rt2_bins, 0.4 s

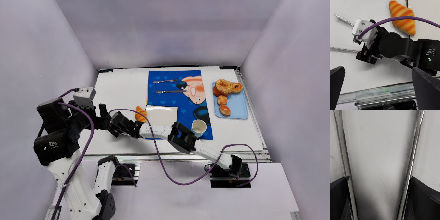R 265 352 19, 42 77 -47, 88 -48 0, 74. L 166 306 335, 80 -13 -58, -16 -99 1, 81. Camera -122 23 863, 51 2 -86, 0 -100 -2

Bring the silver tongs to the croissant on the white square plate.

0 130 127 128 128 127 128 47 128 128 128 128 128 128 12
